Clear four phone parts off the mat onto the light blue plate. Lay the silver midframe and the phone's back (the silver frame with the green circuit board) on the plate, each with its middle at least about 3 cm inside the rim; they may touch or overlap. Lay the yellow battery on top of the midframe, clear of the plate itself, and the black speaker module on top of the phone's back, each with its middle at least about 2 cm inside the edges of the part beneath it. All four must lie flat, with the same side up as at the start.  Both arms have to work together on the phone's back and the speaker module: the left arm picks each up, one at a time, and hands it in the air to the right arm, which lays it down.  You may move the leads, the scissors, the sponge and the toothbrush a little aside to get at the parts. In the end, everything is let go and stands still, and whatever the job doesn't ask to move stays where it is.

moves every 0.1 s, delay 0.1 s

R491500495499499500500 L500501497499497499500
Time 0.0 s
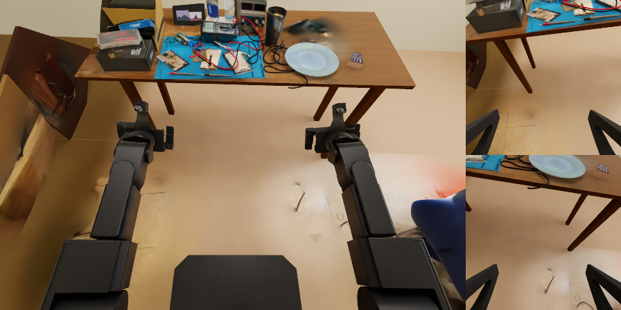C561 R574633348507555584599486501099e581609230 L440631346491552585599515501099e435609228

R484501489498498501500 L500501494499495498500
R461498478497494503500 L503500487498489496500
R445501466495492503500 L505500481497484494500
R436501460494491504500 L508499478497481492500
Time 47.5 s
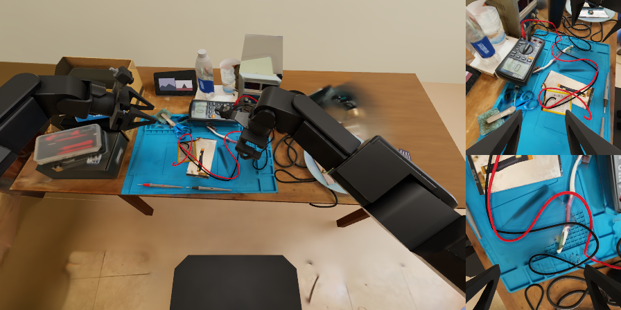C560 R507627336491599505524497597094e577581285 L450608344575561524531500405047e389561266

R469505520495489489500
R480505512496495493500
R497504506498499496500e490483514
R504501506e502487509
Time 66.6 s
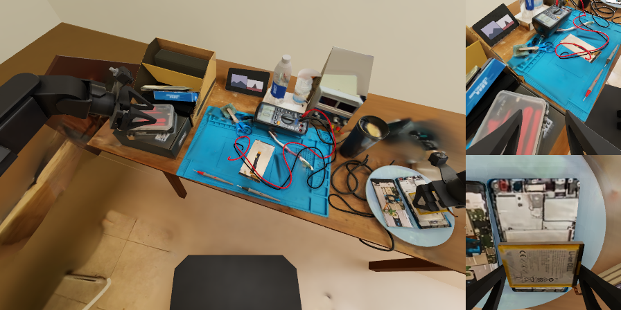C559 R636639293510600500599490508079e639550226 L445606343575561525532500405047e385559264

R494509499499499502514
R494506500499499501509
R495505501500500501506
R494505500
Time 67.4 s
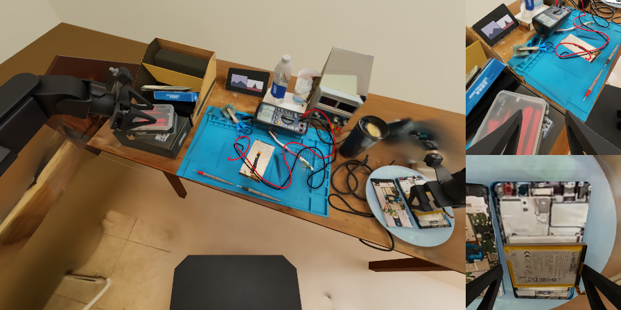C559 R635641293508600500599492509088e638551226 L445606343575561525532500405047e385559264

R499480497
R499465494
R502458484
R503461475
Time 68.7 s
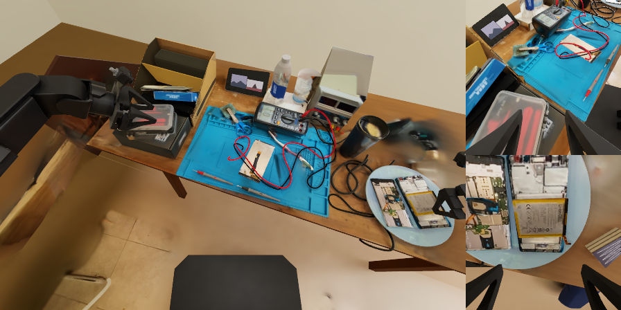C559 R635624284509600500599491508088e644533221 L445606343575561525532500405047e385559264

hold
hold
hold
hold
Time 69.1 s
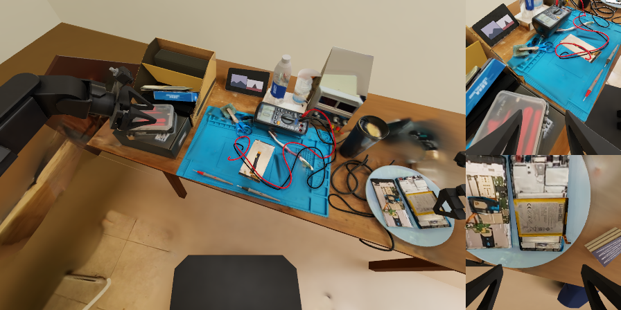C559 R635624284509600500599491509088e644532221 L445606343575561525532500405047e385559264

hold
hold
hold
hold
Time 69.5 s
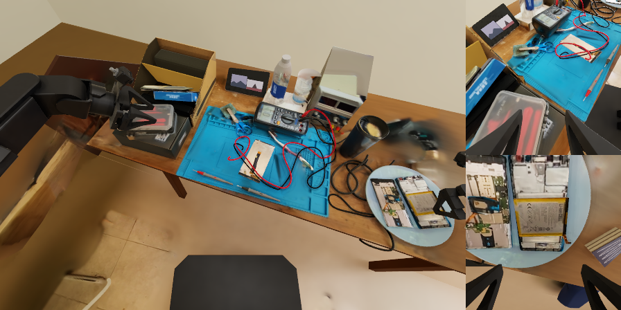C559 R635624284509600500599491509088e644532221 L445606343575561525532500405047e385559264

hold
hold
hold
hold
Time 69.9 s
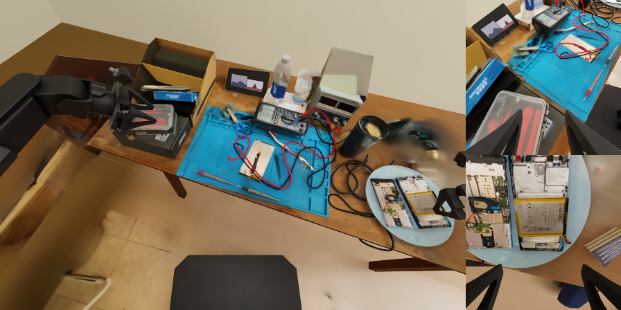C559 R635624284509600500599491509088e644532221 L445606343575561525532500405047e385559264

hold
hold
hold
hold
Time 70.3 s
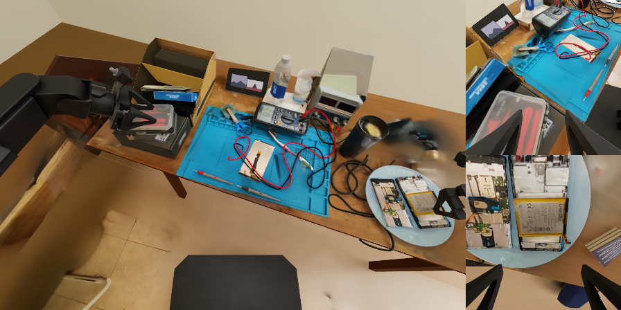C559 R635624284509600500599491509088e644532221 L445606343575561525532500405047e385559264

done
